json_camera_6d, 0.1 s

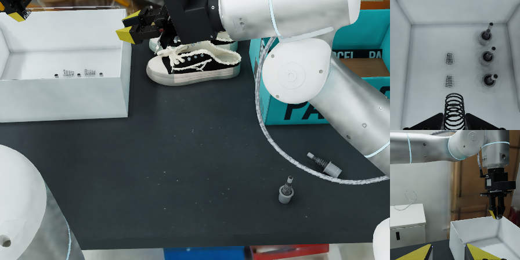R -122 -177 742, -92 6 39, 23 -73 64, 26. L -430 -282 1031, 26 61 75, 5 76 -64, 18. Camera 813, 1 -66 -75
{"right": {"position": [-0.122, -0.177, 0.742], "rotation": [-0.324, -0.677, -0.661, 0.226, -0.734, 0.641], "gripper": 0.026}, "left": {"position": [-0.430, -0.282, 1.031], "rotation": [0.963, -0.207, -0.170, 0.050, 0.764, -0.643], "gripper": 0.018}}

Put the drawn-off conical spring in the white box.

{"right": {"position": [-0.122, -0.177, 0.741], "rotation": [-0.324, -0.677, -0.661, 0.226, -0.734, 0.641], "gripper": 0.024}, "left": {"position": [-0.442, -0.249, 1.090], "rotation": [0.997, -0.068, 0.023, 0.067, 0.755, -0.652], "gripper": 0.000}}
